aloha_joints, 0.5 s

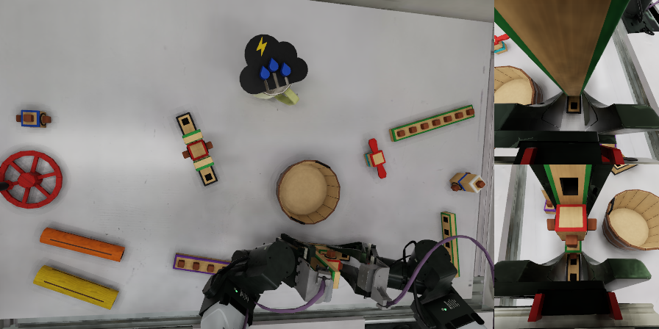R joints 18 83 24 8 -56 -47, 214 -104 38, 8 89 -45, 100 -8 1, 31. L joints -42 105 40 33 49 27, 221 -44 41, -9 -93 -36, -99 10 -2, 31. Camera 449 208 702, -5 -17 -98, 4 -99 16
[-0.741, 1.829, 0.700, 0.574, 0.861, 0.475, 0.36, 0.314, 1.446, 0.416, 0.142, -0.969, -0.817, 0.35]

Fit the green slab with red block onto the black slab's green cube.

[-0.739, 1.827, 0.699, 0.561, 0.869, 0.478, 0.23, 0.312, 1.455, 0.409, 0.106, -0.972, -0.820, 0.23]
